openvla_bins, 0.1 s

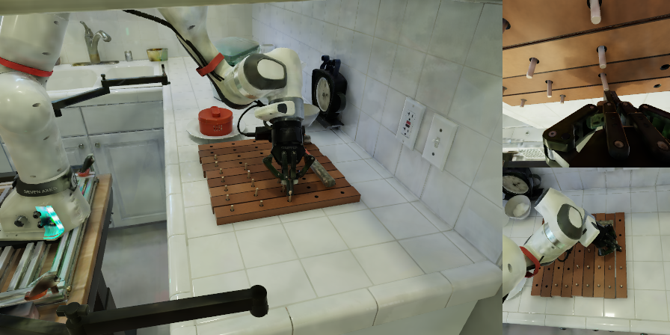R 92 56 788, 2 99 -12, 100 -2 3, 4. Camera 500, 0 -86 -52

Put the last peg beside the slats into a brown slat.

128 129 128 128 128 128 1
